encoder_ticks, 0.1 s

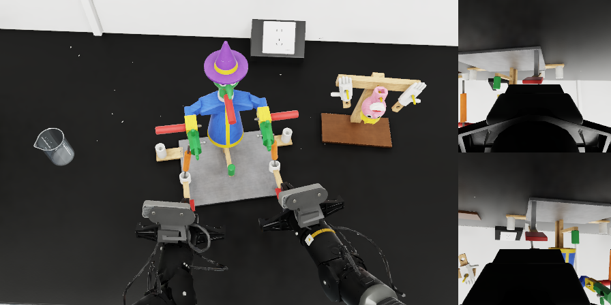R joints 22 106 -48 9 -27 -6, 452 -137 98, 87 22 -43, -26 97 -3, 0. L joints -44 112 -57 -72 -38 44, 424 66 92, 89 -5 -45, 5 100 0, 0. Camera 135 -4 824, 49 -2 -87, -3 -100 1
2303,3252,1503,2146,1743,1979,0,1548,3324,1394,1233,1619,2553,0

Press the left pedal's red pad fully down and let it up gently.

2303,3252,1503,2146,1743,1979,0,1546,3317,1390,1238,1611,2555,0
